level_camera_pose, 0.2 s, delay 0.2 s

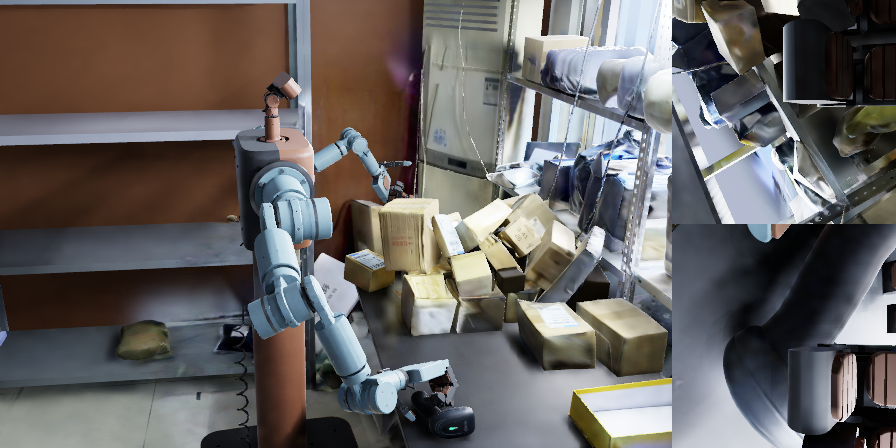R 208 946 1335, 19 93 -31, -91 5 -41, 73, tips -74 -64 115, -91 -146 119, -70 -162 116, -14 -81 61, 5 -92 52. L 288 748 2551, 92 -31 -23, 33 94 6, 146, tips -81 47 121, -117 209 88, -92 222 82, -12 83 62, 8 92 53. Base. Head 0 50. Camera 966, 0 34 94, 100 0 0
R552736584519593469409505459073t500500500i500500500m500500500r500500500l500500500 L572687888592469477533594506146t500500500i500500500m500500500r500500500l500500500 B500500500 E500500

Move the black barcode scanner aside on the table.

R552737584518593469409504459062t501496497i502504500m506512500 Lr500500499l500500499
